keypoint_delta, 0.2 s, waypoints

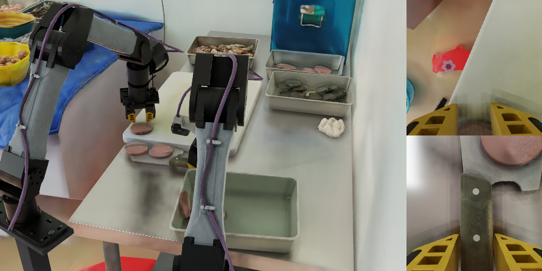R -20 663 975, -47 87 11, 28 3 96, 28. L -177 652 1181, -6 97 25, 99 1 17, 26. Camera 687, 0 52 86, 100 0 0

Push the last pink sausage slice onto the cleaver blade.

R500500500508501527492499473 L502498483497500500506500502
